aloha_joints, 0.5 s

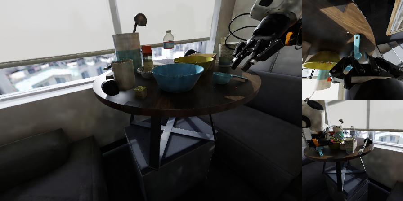R joints -4 -30 -20 -152 33 119 -103, 386 -28 55, 21 58 -79, -91 42 6, 44. Camera 218 463 171, 74 -48 -47, -58 -81 -7
[-0.068, -0.518, -0.352, -2.660, 0.571, 2.081, -1.794, 0.50]

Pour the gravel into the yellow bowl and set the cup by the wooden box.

[-0.066, -0.561, -0.347, -2.686, 0.549, 2.121, -1.814, 0.49]
